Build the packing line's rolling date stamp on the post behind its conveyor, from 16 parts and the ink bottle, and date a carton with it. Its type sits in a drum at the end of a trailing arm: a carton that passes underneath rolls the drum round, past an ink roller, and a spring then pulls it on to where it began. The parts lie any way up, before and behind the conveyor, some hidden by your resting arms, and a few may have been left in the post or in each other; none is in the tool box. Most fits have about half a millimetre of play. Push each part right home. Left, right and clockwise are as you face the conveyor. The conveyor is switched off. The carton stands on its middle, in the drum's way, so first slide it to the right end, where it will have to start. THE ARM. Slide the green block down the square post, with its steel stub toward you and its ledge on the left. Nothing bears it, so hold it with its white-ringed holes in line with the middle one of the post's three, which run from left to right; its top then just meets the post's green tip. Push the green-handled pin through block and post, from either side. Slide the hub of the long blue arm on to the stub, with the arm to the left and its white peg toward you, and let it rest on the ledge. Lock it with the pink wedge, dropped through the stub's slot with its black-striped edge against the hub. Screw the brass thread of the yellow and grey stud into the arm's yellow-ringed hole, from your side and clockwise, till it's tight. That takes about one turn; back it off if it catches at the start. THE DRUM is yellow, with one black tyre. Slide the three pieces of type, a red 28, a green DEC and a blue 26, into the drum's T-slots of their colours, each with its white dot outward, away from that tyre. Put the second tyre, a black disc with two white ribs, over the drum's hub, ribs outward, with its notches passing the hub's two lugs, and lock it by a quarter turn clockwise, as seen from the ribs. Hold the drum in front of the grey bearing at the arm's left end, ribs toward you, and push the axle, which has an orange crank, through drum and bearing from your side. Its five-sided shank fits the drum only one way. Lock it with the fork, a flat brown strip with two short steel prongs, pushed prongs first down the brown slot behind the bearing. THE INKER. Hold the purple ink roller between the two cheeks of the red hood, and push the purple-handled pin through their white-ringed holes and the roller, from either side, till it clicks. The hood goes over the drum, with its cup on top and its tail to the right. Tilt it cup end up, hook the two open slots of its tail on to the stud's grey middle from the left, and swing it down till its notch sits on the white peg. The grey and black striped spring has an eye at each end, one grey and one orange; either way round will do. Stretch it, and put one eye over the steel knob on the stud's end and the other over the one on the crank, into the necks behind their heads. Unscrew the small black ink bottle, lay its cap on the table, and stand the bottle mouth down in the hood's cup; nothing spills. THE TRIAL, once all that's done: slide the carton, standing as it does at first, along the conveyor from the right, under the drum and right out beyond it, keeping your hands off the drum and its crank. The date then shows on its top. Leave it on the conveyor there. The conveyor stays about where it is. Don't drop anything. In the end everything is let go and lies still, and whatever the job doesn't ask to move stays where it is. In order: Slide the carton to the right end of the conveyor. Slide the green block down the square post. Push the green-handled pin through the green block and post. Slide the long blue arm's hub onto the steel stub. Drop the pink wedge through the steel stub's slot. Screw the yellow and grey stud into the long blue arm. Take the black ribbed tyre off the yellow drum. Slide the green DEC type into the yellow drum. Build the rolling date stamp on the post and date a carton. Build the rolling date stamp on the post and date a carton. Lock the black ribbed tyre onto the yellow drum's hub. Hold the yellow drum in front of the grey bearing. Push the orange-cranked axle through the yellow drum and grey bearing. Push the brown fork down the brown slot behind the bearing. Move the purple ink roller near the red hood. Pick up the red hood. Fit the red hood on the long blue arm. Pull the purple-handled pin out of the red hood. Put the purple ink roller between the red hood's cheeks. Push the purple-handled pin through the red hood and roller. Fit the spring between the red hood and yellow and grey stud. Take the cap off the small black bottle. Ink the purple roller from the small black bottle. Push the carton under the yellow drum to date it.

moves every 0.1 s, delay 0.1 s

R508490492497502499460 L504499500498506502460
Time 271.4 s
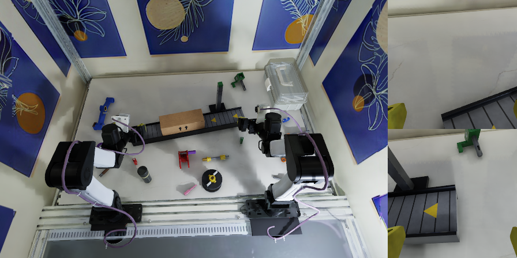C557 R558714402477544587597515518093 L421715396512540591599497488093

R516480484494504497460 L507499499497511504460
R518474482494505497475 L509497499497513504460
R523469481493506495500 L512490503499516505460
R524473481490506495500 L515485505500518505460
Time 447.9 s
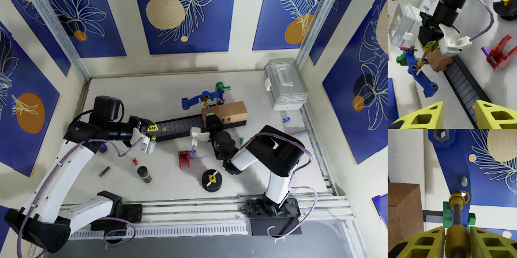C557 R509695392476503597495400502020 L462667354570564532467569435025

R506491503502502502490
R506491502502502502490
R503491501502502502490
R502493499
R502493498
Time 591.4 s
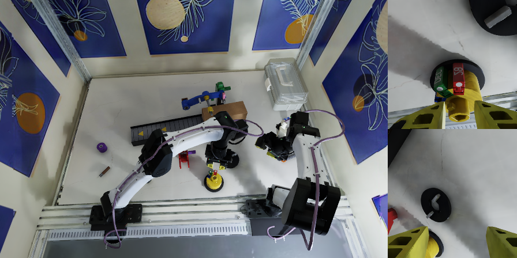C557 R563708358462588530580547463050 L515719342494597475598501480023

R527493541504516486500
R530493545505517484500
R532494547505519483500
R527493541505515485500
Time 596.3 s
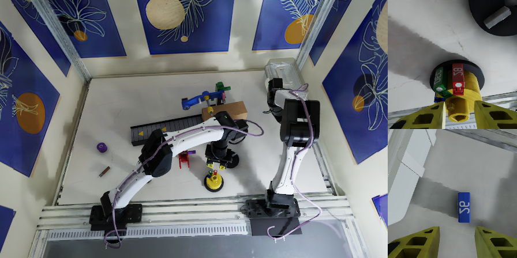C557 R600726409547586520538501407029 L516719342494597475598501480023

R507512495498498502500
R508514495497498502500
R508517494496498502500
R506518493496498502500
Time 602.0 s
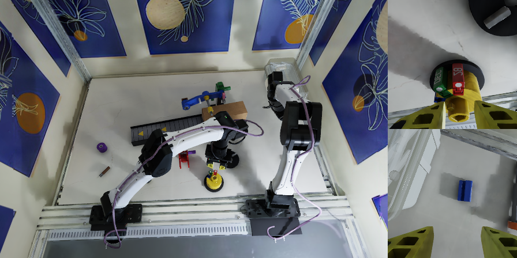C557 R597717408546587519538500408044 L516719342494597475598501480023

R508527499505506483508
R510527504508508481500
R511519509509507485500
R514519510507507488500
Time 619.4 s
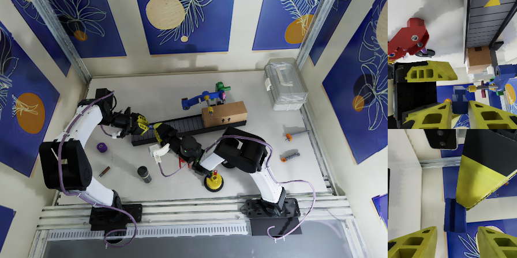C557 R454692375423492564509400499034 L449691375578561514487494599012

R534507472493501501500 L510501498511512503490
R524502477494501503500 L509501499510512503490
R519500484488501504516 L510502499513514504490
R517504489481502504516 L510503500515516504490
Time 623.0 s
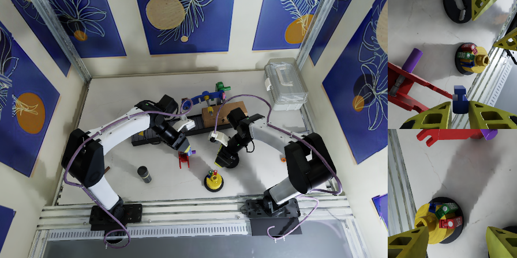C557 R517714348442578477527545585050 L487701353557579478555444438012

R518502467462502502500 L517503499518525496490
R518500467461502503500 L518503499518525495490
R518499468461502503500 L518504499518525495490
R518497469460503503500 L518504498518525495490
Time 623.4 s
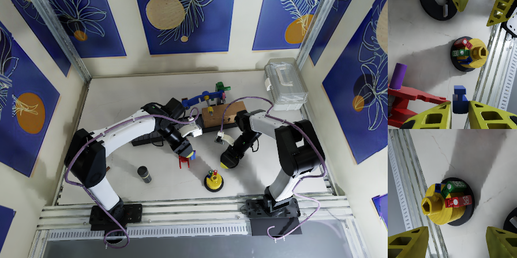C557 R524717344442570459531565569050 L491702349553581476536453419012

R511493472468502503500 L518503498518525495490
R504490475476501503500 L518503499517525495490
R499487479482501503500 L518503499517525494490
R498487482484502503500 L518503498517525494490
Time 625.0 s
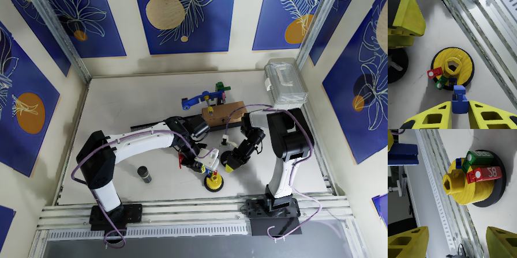C557 R527716337440553440530584544050 L505707336544586474452498412012

L503519503
L503519503
L503519503
L503519503
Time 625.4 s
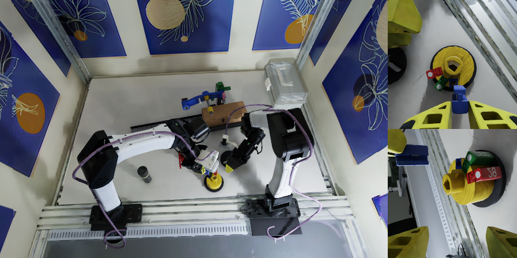C557 R527716337440553440530584544050 L505710336544586475451499413012

L502516503
L502513503
L503510503
L502510502
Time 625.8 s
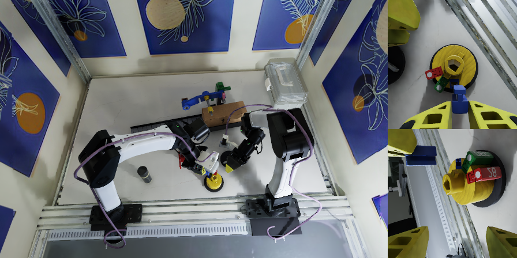C557 R527716337440553440530584544050 L505712336544586475451499413012

L502510502
L501508501
L500505501
hold
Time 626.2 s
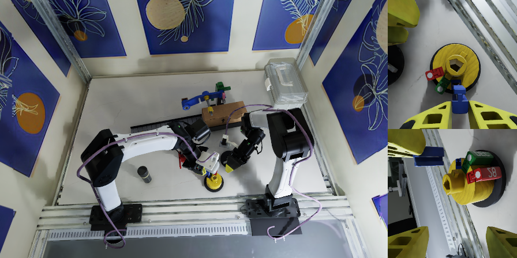C557 R527716337440553440530584544050 L506714337543587474451499413012

hold
hold
L499504501
L499507502
L499506502
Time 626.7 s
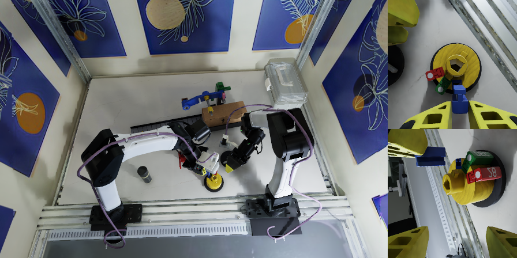C557 R527716337440553440530584544050 L506715337543587475450499413012

L500507503500500499490
L500506503
L500505502
L501506501
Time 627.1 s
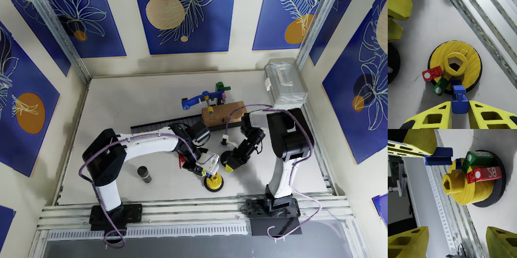C557 R527716337440553440530584544050 L505717336543587474450499414012

L502506501
L501505502
L501503502
hold
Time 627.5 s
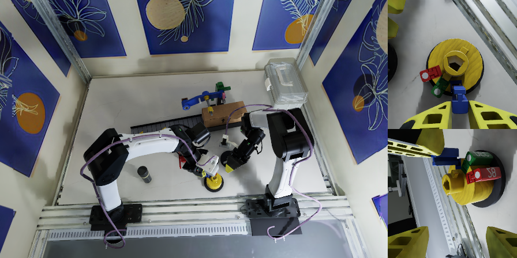C557 R527716337440553440530584545050 L505719336543587474449499414012

hold
hold
hold
hold
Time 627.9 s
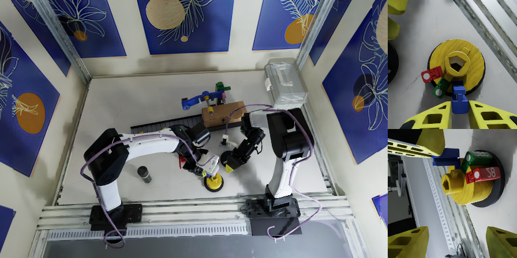C557 R527716337440553440530584545050 L506719337543587475449500414012

hold
L500500500
L500501500
L500502500
L500504500
L500507500
L500506500
L500504500
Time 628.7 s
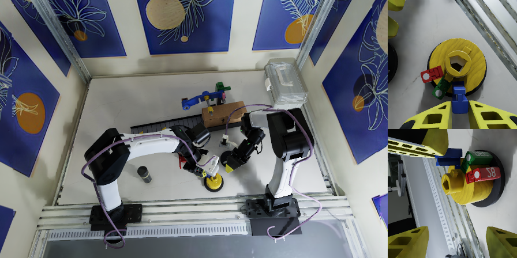C557 R527716337440553440530584545050 L506721337543587475449500414012

hold
hold
hold
L500503500
L500507500
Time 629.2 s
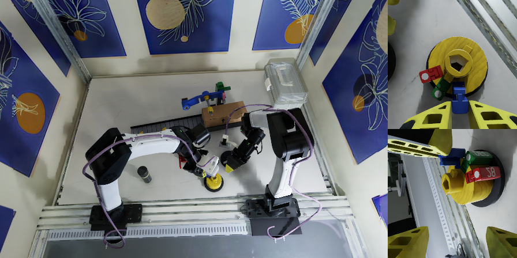C557 R527716337440553440530584545050 L506721337543587475450500414012

L500510499
L501511498500501500490
L501507498
L501503498
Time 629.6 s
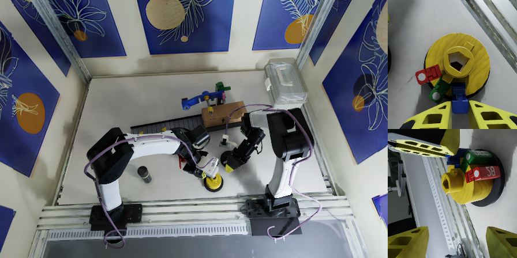C557 R527716337440553440530584545050 L506724337543587474450500414012

L501501498500501499514
L501500498500501499507
L501500498500501500505
L501499499
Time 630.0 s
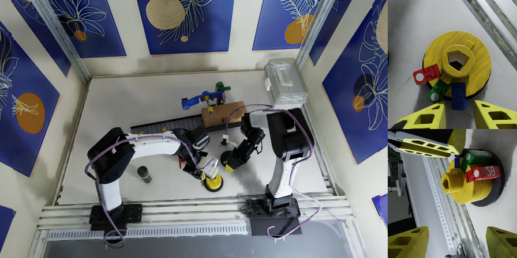C557 R527716337440553440530584545050 L505725337543586474449500414020

L501499499
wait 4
L497492503
L493486506
L495486505
L497486504
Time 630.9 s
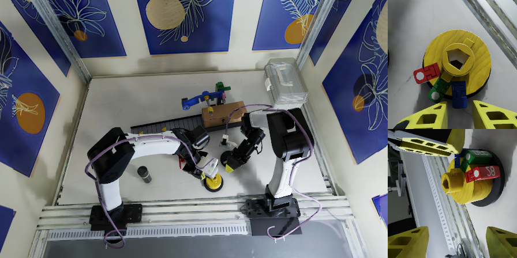C557 R527716337440553440530584545050 L505725337543587475449500414019

L498488501
L499489499
L499489500
L499489500
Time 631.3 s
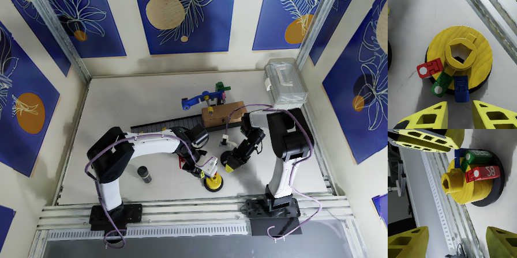C557 R527716337440553440530584545050 L504724338543587474449500414019

L500489500
L500490500
L500491501
L501493501
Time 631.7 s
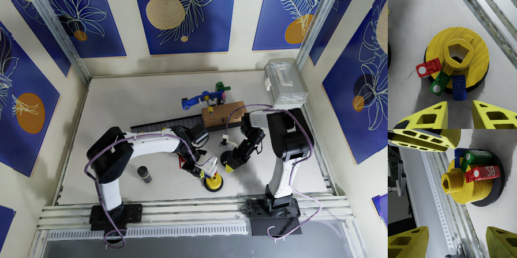C557 R527716337440553440530584545050 L504723338542587474449499414019

L501496501
hold
hold
hold
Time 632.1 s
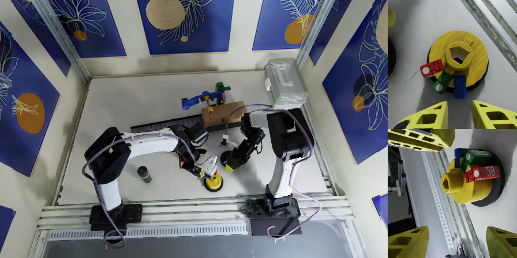C557 R527716337440553440530584545050 L504722338543586474449500414019

L500503498502499502500
L500506497503499505500
L500508497504498507500
L499511499505498509500
L498510500505497509500
L497510502504497508500
L496511503503497507500
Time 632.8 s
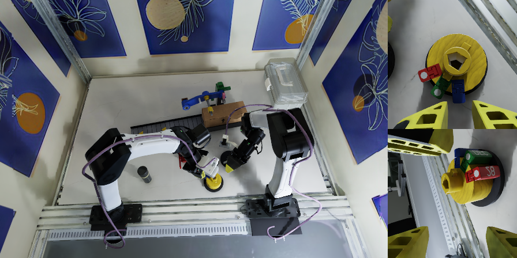C557 R527716337440553440530584545050 L505722337541588476448501415019

L496511502502497506500
L496510502501497505500
L497510501501497505500
L497509501501498504500
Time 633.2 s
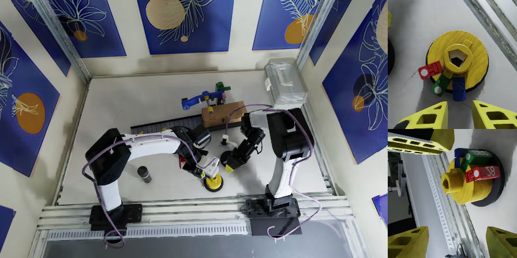C557 R527716337440553440530584545050 L505722337539589478449501414019

L497509500501499504500
L498508500
L498507500
L499506499
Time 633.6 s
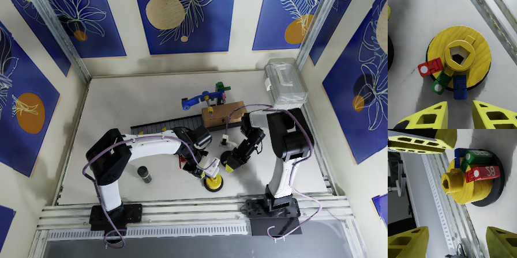C557 R527716337440553440530584545050 L504723338537591480450501413019

L499502499
L500500499
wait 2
L501503499
L502505498
L502506498
L503508498
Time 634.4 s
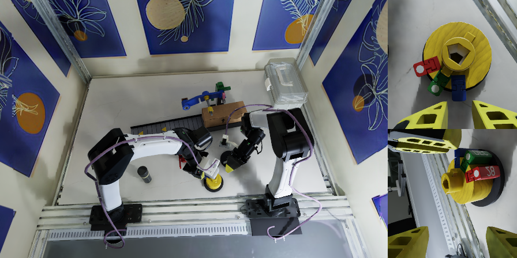C557 R527716337440553440530584545050 L504725337536591479450500413019

L504509498
L504509498
L503508499
L502506500
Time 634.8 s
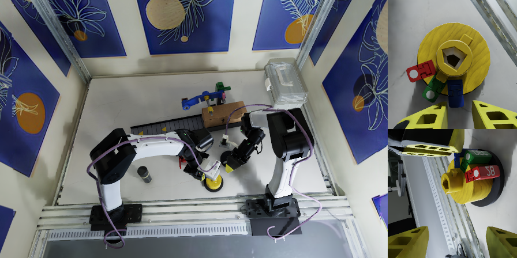C557 R527716337440553440530584545050 L504726336534591478450498413019

L502505501
L502505501
L501505501
L501504500
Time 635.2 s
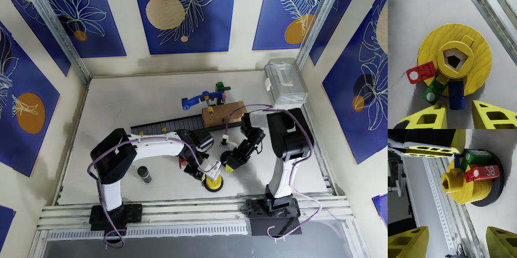C557 R527716337440553440530584545050 L505726336535591479450499413019

L501503500
hold
hold
hold
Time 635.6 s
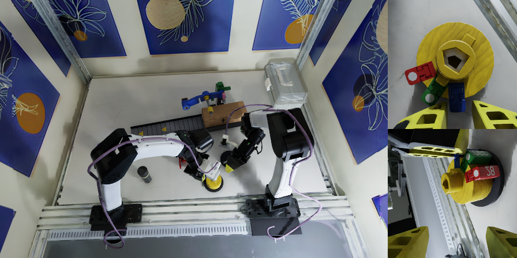C557 R527716337440553440530584545050 L505727336535591479450499413019

hold
L500500500499500500487
L500500500499500500487
L499500499499500500494
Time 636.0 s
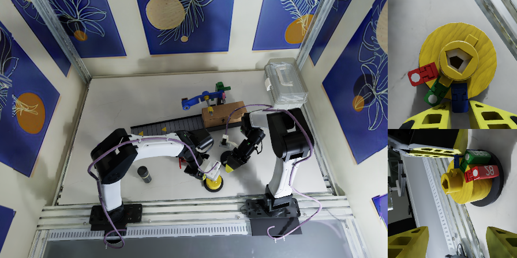C557 R527716337440553440530584545050 L505727337536591479450500413012

L499500499499500500494
L499500499499500500494
hold
hold
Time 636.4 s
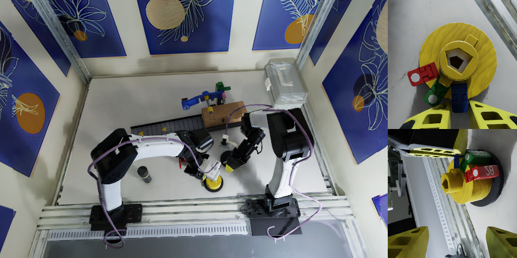C557 R527716337440553440530584545050 L505727337536591479450500413012

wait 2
L499496499
L499493499
L499489499
L500485500
L501485500
L501485500
L501485500
L501485501
L501485501
L501485500
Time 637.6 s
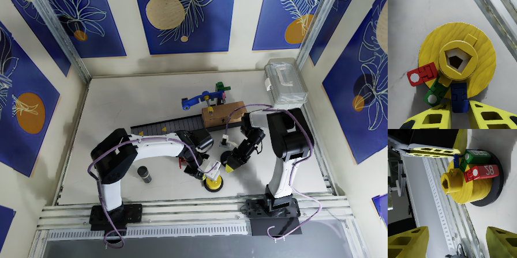C557 R527716337440553440530584545050 L505727336535591479450499413012

L502486500
L502489500
L502490501
L502492500
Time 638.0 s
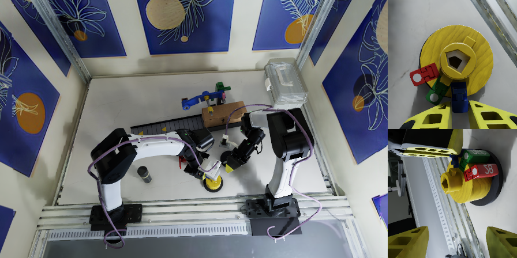C557 R527716337440553440530584545050 L505726336534591478450498413012

L503492501
L503495501
L503498501
L502501501
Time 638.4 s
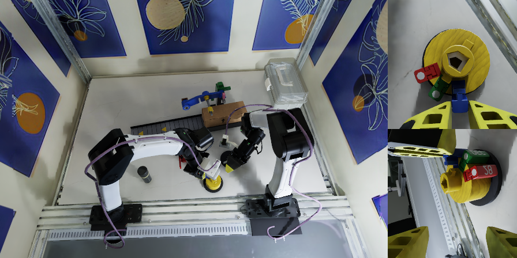C557 R527716337440553440530584545050 L505724336535591479450499413012

L502501501
L502501501
L502501501
L502501501
hold
L501497500
L500493500
L500489500
L500486500
L499484499
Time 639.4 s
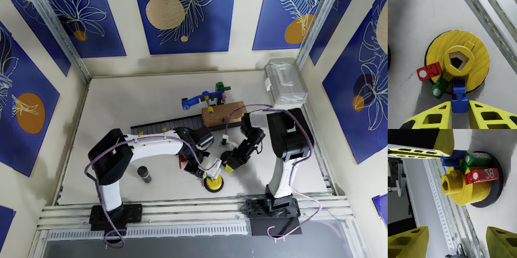C557 R527716337440553440530584545050 L506722337536591479450500413012

L497483499
L496487499
L496491499
L494497498
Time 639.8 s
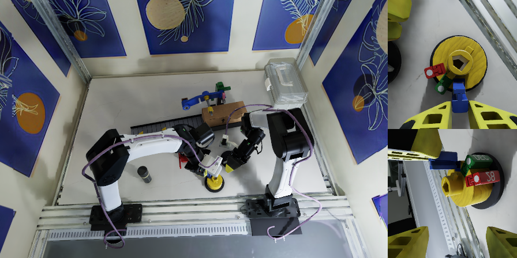C557 R527716337440553440530584545050 L507718337538590479450501413012

L494500498500500503490
L494500498
L494500499
L495500500
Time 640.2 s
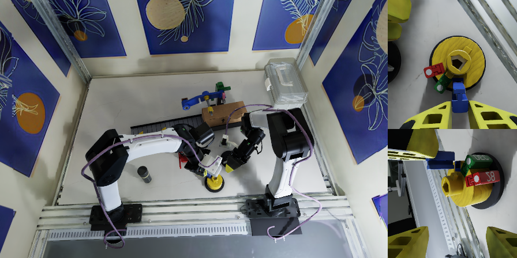C557 R527716337440553440530584545050 L506717337537590479450500413012

L497500501
L498500501
hold
L499500502
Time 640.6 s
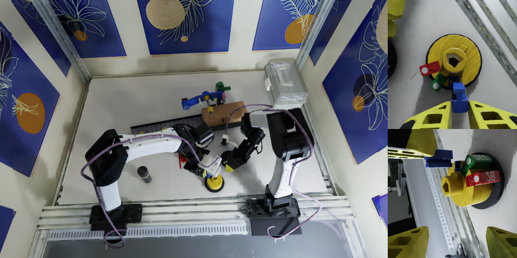C557 R527716337440553440530584545050 L505717336536591478450499413012

L499500502
L499501502
hold
hold
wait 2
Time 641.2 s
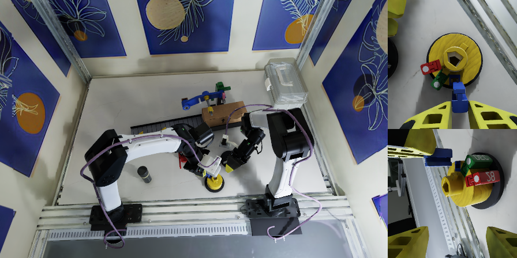C557 R527716337440553440530584545050 L505717336536591479450500413012

hold
hold
L500492502498497500490
L499483504496494500490
L498481508493487499490
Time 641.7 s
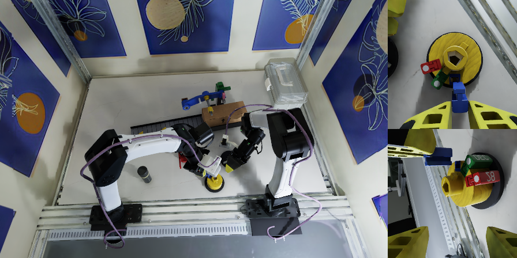C557 R527716337440553440530584545050 L505717337536591479450499413012

L496482510489480499490
L493487510485476499490
L495489508482475499490
L496489506481475499490
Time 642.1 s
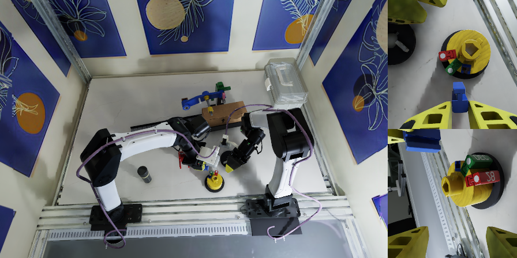C557 R527716337440553440530584545050 L503712342540590481466495406012

L497488506481475498490
L498486506481475497490
L498484507481475496490
L498485507480476496490
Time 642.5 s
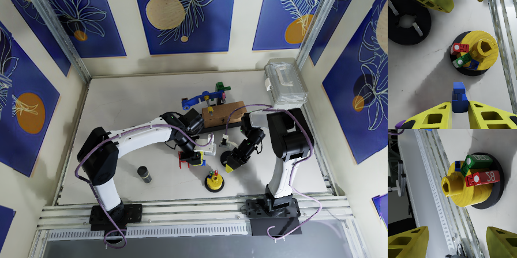C557 R527716337440553440530584545050 L501709346545587480491482402012

L498485506479476496490
L497486506479476496490
L498484506479476496490
R494494504508500503500 L497483507479476496490
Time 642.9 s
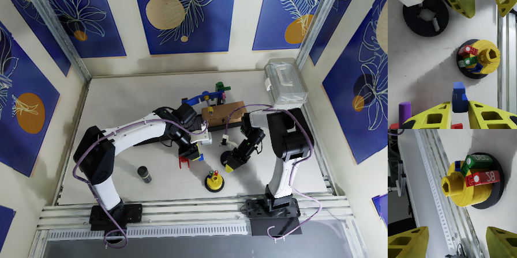C557 R527716337440553440530584545050 L498706350551583479514468406012

R488488509516500507500 L497484507479477496490
R482483514523500510500 L497484507478477495490
R478479517527501512500 L497483507478477495490
R475479518527501513500 L497481507478477494490
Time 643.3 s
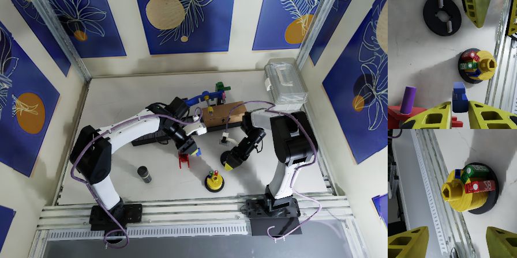C557 R526714340438559448527578556050 L495703354558579479535453419012

R474480518527501514500 L496481507478478494490
R474481518527501515500 L496481507478478494490
R473480518527501515500 L495482507477478494490
R473478520528501516500 L495482507477479494490
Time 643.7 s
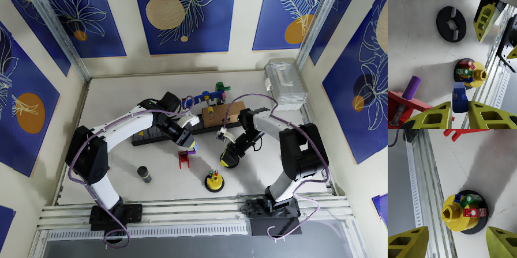C557 R520709344432564464520564574050 L492699359565574481550440438012

R472476521529500516500 L495482507477479493490
R472475522529500517500 L494482507477479493490
R471473522530499517500 L494481507477480493490
R471471522530499518500 L493481507476480493490
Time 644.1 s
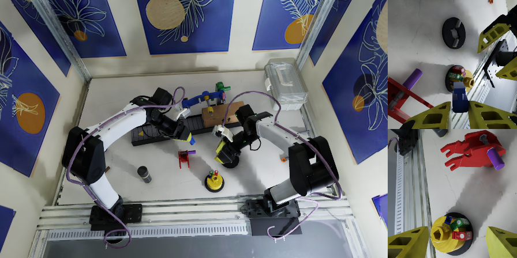C557 R514704349426563479515546587050 L489695363571569484560429462012

R471469523531499518500 L493482507475481492490
R471467524532499518500 L492481507475481492490
R471465524533499518500 L492480507476481491490
R471464524534499518500 L492478506476482491490
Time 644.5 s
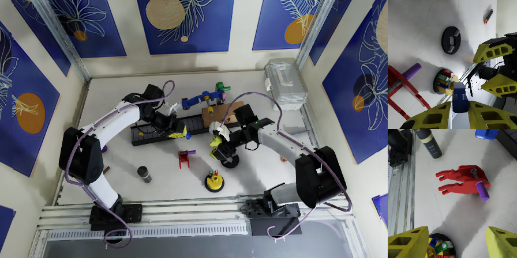C557 R508700353418558493511527596050 L485692367577563487562422490012

R471462525535499518500 L492478506476482490490
R472461526536500517500 L491479506475482490490
R473458527537501517500 L490480507475483490490
R474455525537501518500 L489481506474483490490
